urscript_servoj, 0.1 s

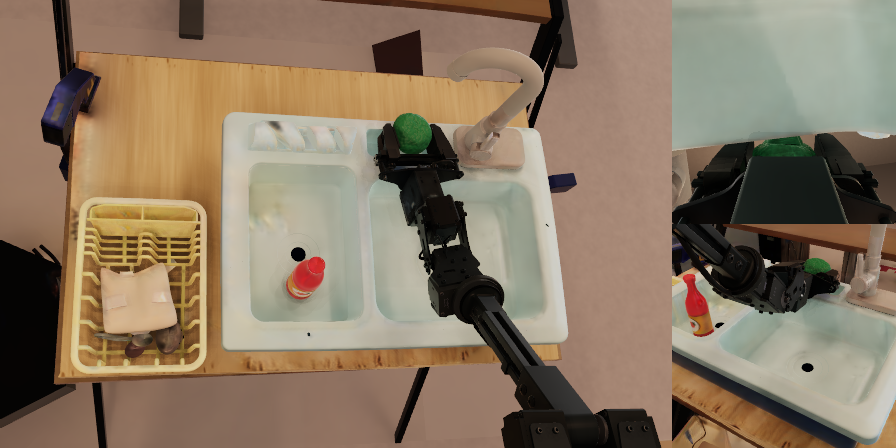R joints -4 12 35 -14 -36 -165, 427 -11 105, 97 6 -25, -4 99 9, 46. Camera 136 258 780, 26 -24 -93, -9 -97 22
servoj([-0.0769, 0.2169, 0.6184, -0.2375, -0.6285, -2.8794])
rq_move(27)

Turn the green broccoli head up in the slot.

servoj([-0.0899, 0.2482, 0.6272, -0.2431, -0.6654, -2.8883])
rq_move(232)
